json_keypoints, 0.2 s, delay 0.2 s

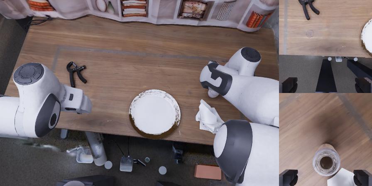R 553 -372 130, 0 1 -100, -61 -80 -1, 76. L 322 254 307, -4 1 -100, 1 -100 -1, 78. Camera 147 -28 1020, 35 3 -94, 10 -100 0
{"right": {"points": [552.8, -372.6, 249.8, 582.4, -333.6, 130.1, 524.2, -410.1, 129.5]}, "left": {"points": [327.0, 252.5, 426.6, 322.9, 204.6, 306.2, 321.6, 302.6, 307.2]}}

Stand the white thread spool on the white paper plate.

{"right": {"points": [557.0, -375.8, 208.8, 587.1, -335.8, 89.3, 527.8, -413.8, 88.4]}}
